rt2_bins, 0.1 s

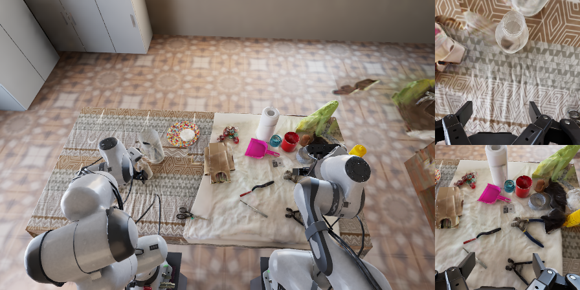R 352 -346 357, 43 2 -90, 7 -100 1, 88. L 356 424 147, -1 0 -100, 13 -99 0, 88. Camera -101 3 1229, 54 2 -84, 5 -100 1

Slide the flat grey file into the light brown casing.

0 129 140 101 126 138 148 0 128 128 128 128 128 128 1
